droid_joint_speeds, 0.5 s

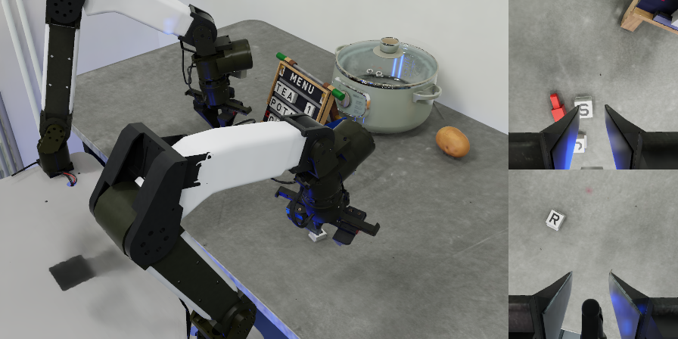R joints 2 63 47 -54 -5 -14, 236 -282 101, 32 10 -94, 29 -96 0, 37. L joints -28 104 74 -51 -4 -42, 325 138 51, 14 -2 -99, 24 -97 5, 25. Camera -263 -715 736, 49 62 -61, 78 -62 0

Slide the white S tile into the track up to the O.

[0.00, 0.00, 0.00, 0.00, 0.00, 0.00, 0.58, 0.03, 0.08, 0.10, -0.15, 0.05, -0.02, 0.72]
